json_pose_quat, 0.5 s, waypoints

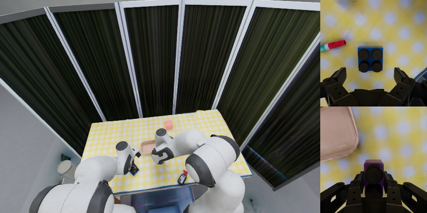R 401 -23 82, -1 0 -100, -16 -99 0, 31. L 321 213 98, 0 0 -100, -71 -70 0, 85. Camera -71 -7 1138, 70 -2 -72, -7 -100 -3
{"right": {"position": [0.401, -0.023, 0.082], "rotation": [0.001, -0.997, 0.078, 0.005], "gripper": 0.031}, "left": {"position": [0.321, 0.213, 0.098], "rotation": [0.001, -0.922, 0.387, 0.000], "gripper": 0.085}}

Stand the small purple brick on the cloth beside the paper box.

{"right": {"position": [0.371, 0.002, 0.055], "rotation": [-0.001, -1.000, -0.015, 0.002], "gripper": 0.018}, "left": {"rotation": [0.001, -0.922, 0.388, 0.000]}}
